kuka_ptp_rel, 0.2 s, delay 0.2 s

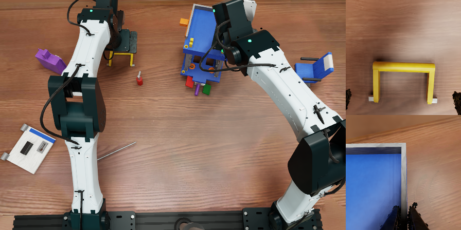R joints 23 107 93 -37 24 28, 484 -129 215, 68 -16 -71, -24 -97 -1, 5. L joints -4 141 123 -57 0 -2, 542 211 66, 28 -2 -96, -4 -100 1, 89. Camera 18 46 899, 33 -1 -95, -3 -100 0

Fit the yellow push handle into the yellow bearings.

R: PTP_REL {A1 -0.05, A2 -0.02, A3 -0.23, A4 0.27, A5 0.06, A6 0.04}
R: GRIP(0.0)
L: GRIP(89.6)
